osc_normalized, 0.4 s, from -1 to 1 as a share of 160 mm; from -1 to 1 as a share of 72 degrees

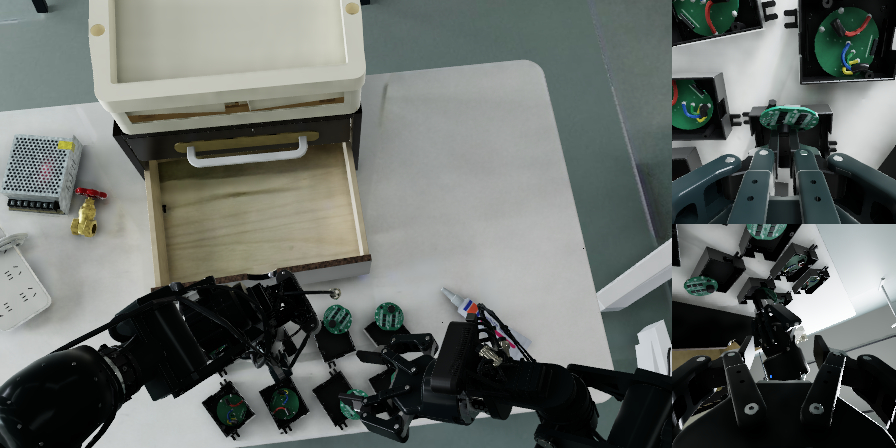R 280 -63 150, 25 80 -54, -84 46 30, 61. L 352 50 24, 1 -12 -99, 92 39 -4, 11. Camera 193 -29 1048, 32 -3 -95, -10 -100 0

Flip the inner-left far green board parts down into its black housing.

[0.001, 0.041, -0.010, -0.055, -0.192, 0.131, -0.42, -0.037, -0.014, 0.175, -0.110, -0.023, 0.029, 0.95]
